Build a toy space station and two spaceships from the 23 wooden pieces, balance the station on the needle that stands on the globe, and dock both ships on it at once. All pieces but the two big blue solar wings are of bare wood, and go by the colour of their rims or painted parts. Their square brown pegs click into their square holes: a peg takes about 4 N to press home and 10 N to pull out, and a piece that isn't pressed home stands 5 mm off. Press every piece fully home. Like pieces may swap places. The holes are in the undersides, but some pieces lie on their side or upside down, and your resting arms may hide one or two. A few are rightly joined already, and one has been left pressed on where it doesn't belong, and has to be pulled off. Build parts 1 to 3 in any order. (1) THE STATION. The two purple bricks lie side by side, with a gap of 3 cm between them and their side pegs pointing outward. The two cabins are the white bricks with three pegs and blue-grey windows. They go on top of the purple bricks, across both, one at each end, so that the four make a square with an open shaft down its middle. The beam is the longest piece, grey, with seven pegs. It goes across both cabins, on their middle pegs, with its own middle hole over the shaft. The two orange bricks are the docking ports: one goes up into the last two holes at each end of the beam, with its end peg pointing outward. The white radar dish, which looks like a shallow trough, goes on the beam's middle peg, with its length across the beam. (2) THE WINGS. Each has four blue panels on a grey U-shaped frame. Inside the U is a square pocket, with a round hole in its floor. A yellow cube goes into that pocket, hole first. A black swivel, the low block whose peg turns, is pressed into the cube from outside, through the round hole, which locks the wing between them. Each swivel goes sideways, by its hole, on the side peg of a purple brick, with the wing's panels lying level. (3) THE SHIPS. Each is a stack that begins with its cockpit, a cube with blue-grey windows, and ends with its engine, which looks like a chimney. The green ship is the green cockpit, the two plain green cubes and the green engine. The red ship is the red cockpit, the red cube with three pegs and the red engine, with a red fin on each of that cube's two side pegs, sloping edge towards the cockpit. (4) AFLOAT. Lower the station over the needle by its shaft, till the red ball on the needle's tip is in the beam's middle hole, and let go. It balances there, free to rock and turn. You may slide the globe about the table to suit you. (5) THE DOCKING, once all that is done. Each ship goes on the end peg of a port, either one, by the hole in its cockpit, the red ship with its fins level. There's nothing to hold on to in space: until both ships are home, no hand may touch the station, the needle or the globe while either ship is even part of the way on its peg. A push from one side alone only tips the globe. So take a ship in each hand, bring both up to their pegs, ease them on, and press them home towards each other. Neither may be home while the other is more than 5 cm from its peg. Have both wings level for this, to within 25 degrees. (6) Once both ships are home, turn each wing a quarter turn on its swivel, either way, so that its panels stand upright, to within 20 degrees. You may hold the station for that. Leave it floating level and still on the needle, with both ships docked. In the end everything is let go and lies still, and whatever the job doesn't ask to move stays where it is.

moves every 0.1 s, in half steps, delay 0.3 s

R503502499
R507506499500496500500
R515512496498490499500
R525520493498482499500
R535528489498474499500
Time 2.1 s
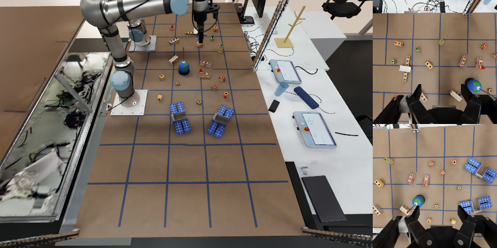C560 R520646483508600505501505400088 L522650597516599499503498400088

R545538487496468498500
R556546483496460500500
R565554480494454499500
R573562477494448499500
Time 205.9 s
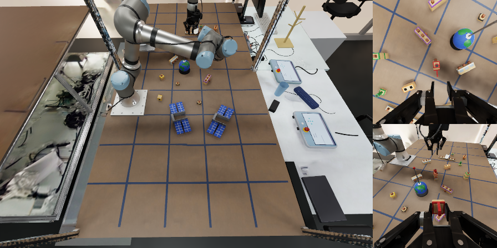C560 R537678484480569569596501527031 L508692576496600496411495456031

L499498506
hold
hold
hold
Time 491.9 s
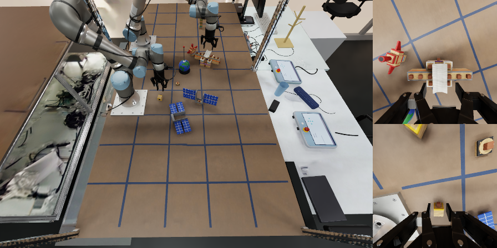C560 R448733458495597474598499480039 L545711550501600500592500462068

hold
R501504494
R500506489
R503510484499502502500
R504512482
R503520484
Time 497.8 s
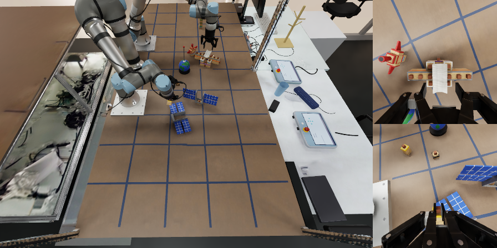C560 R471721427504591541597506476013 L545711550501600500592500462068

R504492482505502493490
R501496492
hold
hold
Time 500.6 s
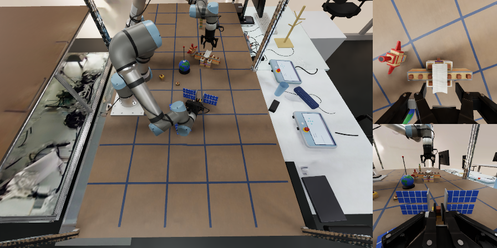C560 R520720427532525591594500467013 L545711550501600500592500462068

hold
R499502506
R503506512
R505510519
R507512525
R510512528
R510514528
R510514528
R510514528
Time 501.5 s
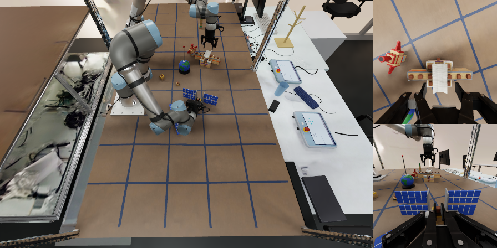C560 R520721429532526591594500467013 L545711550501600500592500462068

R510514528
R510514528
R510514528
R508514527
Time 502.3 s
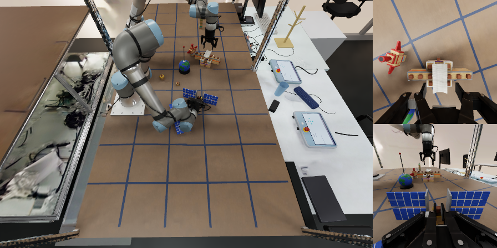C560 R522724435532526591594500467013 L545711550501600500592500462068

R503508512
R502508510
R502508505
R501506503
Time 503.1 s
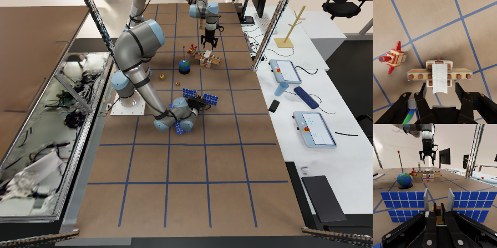C560 R524726439532525591594499467013 L545711550501600500592500462068

R500504500
R500504500
R500504500
hold
R500504500
hold
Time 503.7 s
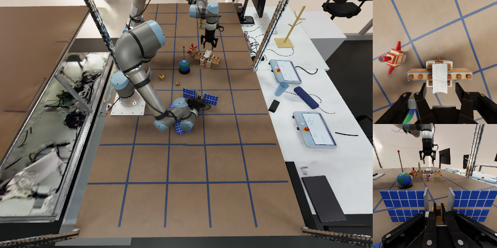C560 R524727439532525591594500467013 L545711550501600500592500462068

hold
R500502500
R500504500
R500504500
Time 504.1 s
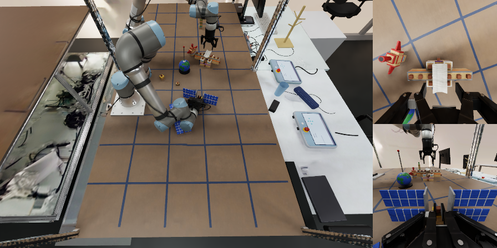C560 R524727439532525591594500467013 L545711550501600500592500462068

R500506500
R500506500
R500508500
R500508500
R500506500
R500504500
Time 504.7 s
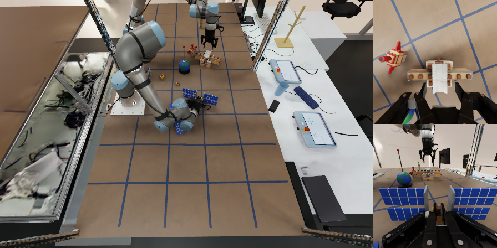C560 R524728439532525591594500467013 L545711550501600500592500462068

R500504500
hold
hold
hold
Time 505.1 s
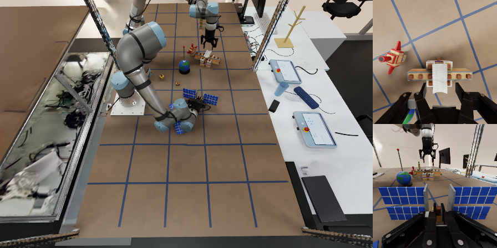C560 R524729439532525591594500467013 L545711550501600500592500462068

R500502500
hold
hold
hold
R500502500
hold
hold
R500502500
hold
hold
R500502500
hold
hold
R500502500
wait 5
R500500500
hold
hold
hold
R500500500500500500514
R500500500500500500506
R500500500500500500506
R500500500500500500506
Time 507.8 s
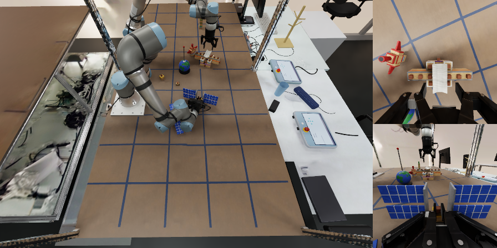C560 R524730439532525591594500467013 L545711550501600500592500462068

R500500500500500500505
hold
hold
hold
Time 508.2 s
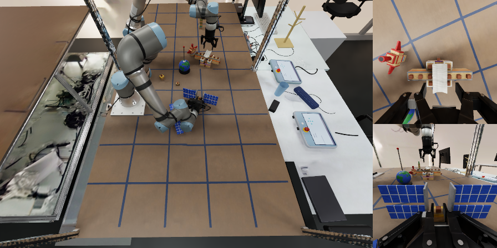C560 R524730439532525591594500467021 L545711550501600500592500462068

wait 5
R494486480
R486470461
R481456444
R478444429
R481454444500500500540
R487466459500500500540
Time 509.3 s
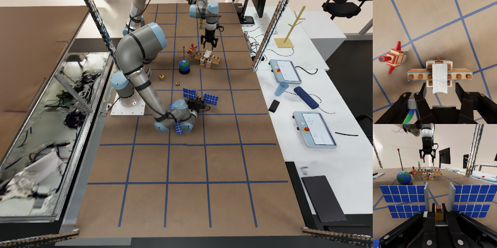C560 R523729437532525591594500467019 L545711550501600500592500462068

R491478474500500500540
R497488488498500499540
R499492493498500499540
R500494496498500499540
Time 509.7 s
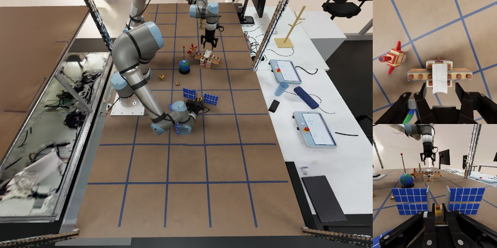C560 R521724431532525592594500467023 L545711550501600500592500462068

R499496497498500499531
R501498498500500500529
R500500500500500500525
R500500500500500500514
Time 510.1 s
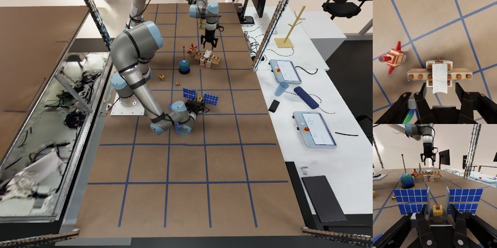C560 R520723429532525591594500467061 L545711550501600500592500462068

hold
hold
hold
hold
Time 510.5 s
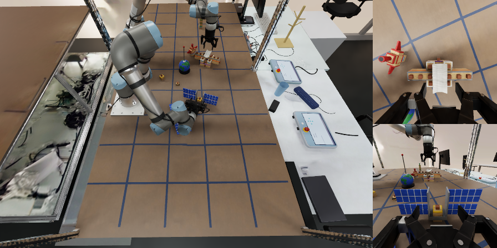C560 R520722429532525591594500467088 L545711550501600500592500462068

R496502498498498506500
R493504497494494513500
R488504493489490521500
R483506488480488531500
R480508480474488539500
R479508469465490546500
R480508456457492553500
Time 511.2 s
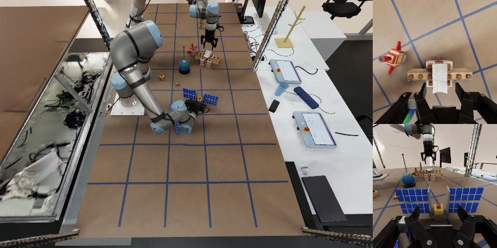C560 R519723429529528591595504469088 L545711550501600500592500462068

R481508444451498557500
R485504430444504558500
R490500417440512559500
R498492405435520555500
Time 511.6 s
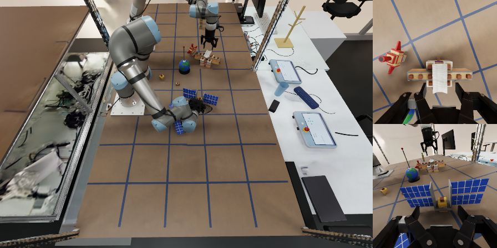C560 R517724426518545588594517472088 L545711550501600500592500462068

R503484399433526549500
R509476395433532545500
R513470395436534537500
R517466401441536531500
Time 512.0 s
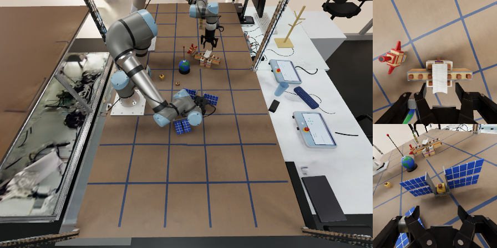C560 R515724416506567574587532463088 L545711550501600500592500462068

R517464411448534523500
R517466427458530517500
R512472446469522511500
R509480465480514506500
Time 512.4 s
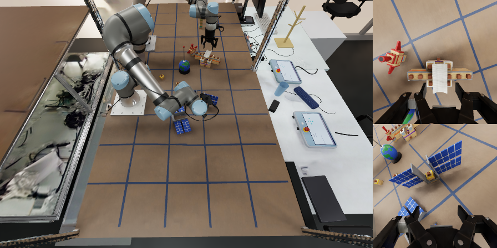C560 R516721404501585552575534443088 L545711550501600500592500462068

R506488481488508503500
R505494489493504501500
R502496494
R503498497
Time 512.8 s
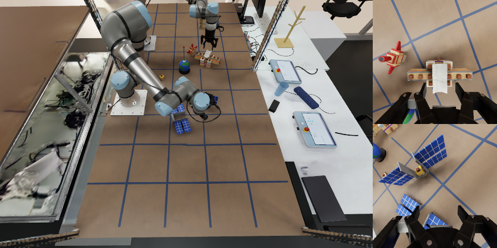C560 R517718397501592540567529431088 L545711550501600500592500462068

hold
hold
hold
hold
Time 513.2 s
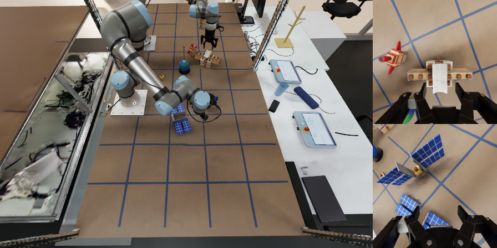C560 R517717396501593537566528430088 L545711550501600500592500462068

R494504504500502504500
R483514510498504514500
R465528520494510528500
R445544531488514543500
R424556539479520558500
R405562542469522572500
R392564542459524580500
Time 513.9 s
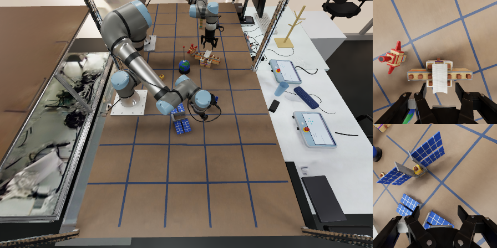C560 R516718397497593536563529428088 L545711550501600500592500462068

R384556537449524582500
R383546528439522580500
R389534519430518574500
R400522509425514568500
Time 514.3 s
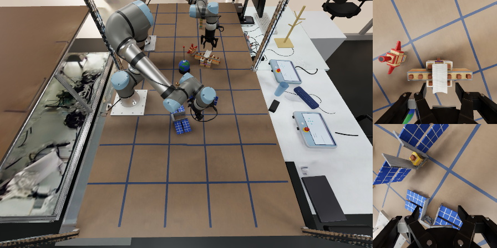C560 R506725401474593526547536419088 L545711550501600500592500462068

R416512503425508557500
R432504496430504546500
R450500494441500535500
R466498494457500525500
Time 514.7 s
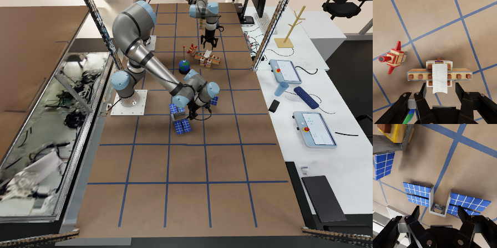C560 R493729404447585505530524408088 L545711550501600500592500462068

R478498495471498516500
R486500498483500510500
R491502500491500505500
R493502501
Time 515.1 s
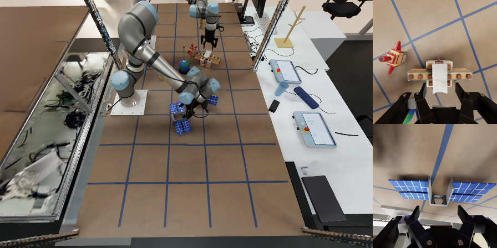C560 R486729403434574485527504404088 L545711550501600500592500462068

R495504502
R496504500
R497502501
hold
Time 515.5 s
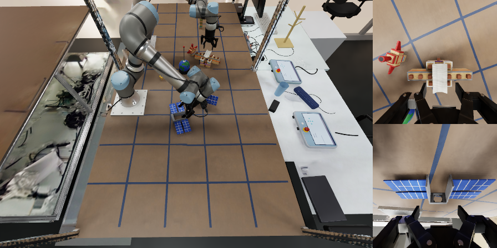C560 R485729403433571481527499404088 L545711550501600500592500462068

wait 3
R499506497
R496510494
R493514491
R491518490
R489522491
R486528492
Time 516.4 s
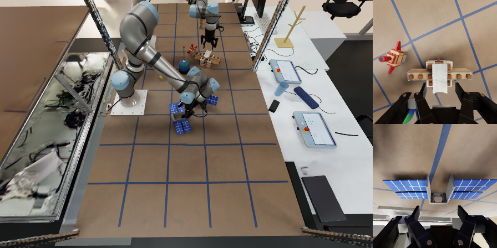C560 R485729403432571481527500404088 L545711550501600500592500462068

R483530493
R483530493
R483528493
R485526494
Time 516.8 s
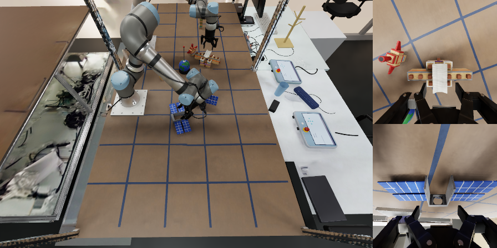C560 R483732402432571481526500404088 L545711550501600500592500462068

R489520495
R491516496
R493512497
R495510496
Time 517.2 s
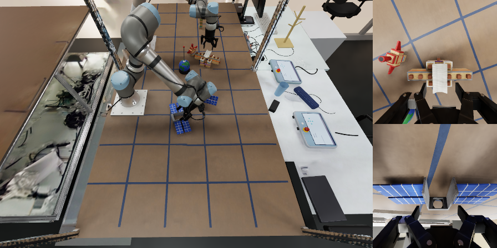C560 R481735401432571481526500404088 L545711550501600500592500462068

R497506497500500500460
R499504497500500500460
R499502497500500500460
hold
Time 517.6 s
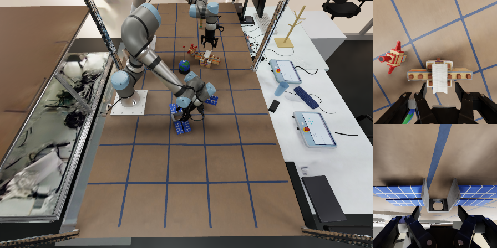C560 R480737401432571481526500404088 L545711550501600500592500462068

R501500498498500499460
R501500498498500499460
R500500500498500499460
R500500500500500500460
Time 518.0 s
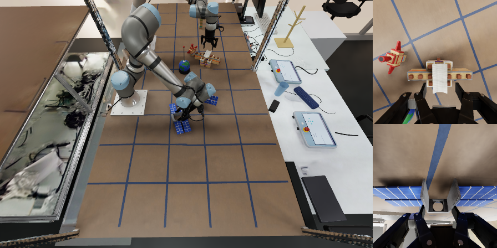C560 R480737401432571481526500404063 L545711550501600500592500462068

R500500500500500500460
hold
hold
hold
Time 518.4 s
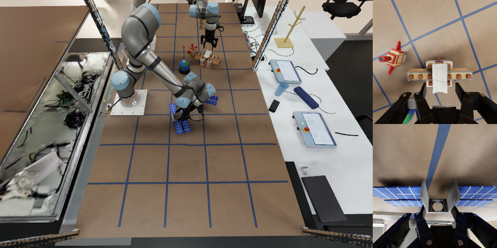C560 R480737401432571481527500404062 L545711550501600500592500462068

hold
R500460500
R500420500
R502420501
R503434499
R503458499
R503476499
R503486499
R503492499
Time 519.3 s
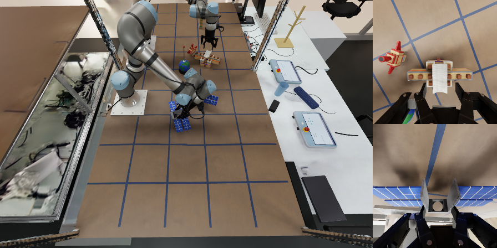C560 R480730401432571481527500404062 L545711550501600500592500462068

R503494499
hold
hold
hold
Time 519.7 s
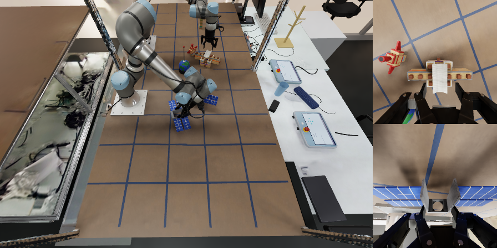C560 R480728401432571481527500404062 L545711550501600500592500462068

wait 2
R497502501
R494498504504498500490
R486492507511496500490
R477486514520494500490
R468478519527492499490
R458470525536490498490
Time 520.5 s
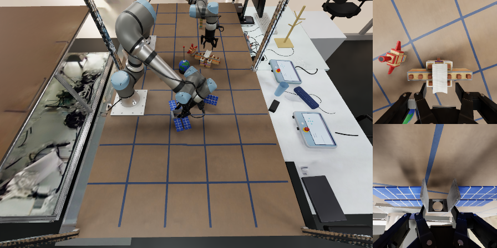C560 R480727401432571481527500404062 L545711550501600500592500462068

R450464530544488495490
R442460538552486492490
R437456545557482490490
R434454552561480485490
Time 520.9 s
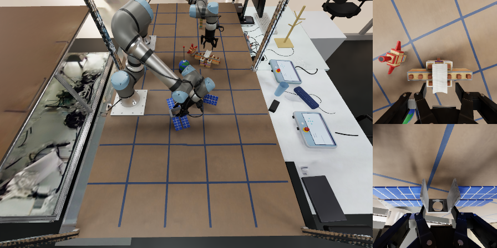C560 R477725403433573487530510405062 L545711550501600500592500462068

R433454558564476482490
R432454566567474477490
R434454572569470471490
R435456579569468467490
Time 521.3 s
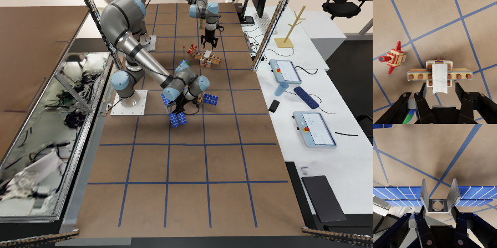C560 R470720408436577500537530412062 L545711550501600500592500462068

R438458582569466462490
R443462586567464457490
R448464589565462452490
R456468590562462448490
